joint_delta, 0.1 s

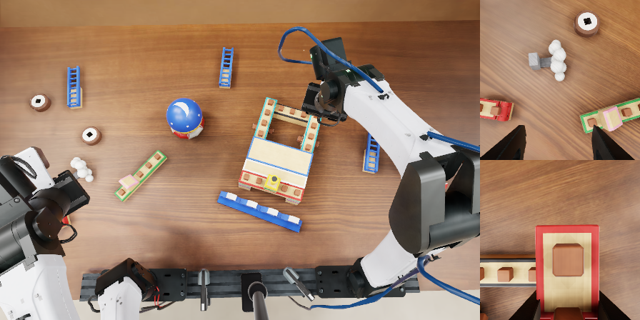R joints 13 108 80 -44 10 30, 414 -184 100, 33 -11 -94, -31 -95 0, 31. L joints 32 49 47 -53 0 1, 195 377 190, 48 30 -82, 53 -85 0, 43. Camera 61 29 780, 30 -1 -95, -2 -100 0

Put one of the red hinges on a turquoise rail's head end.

R501506489514499499469 L500500500500500500501
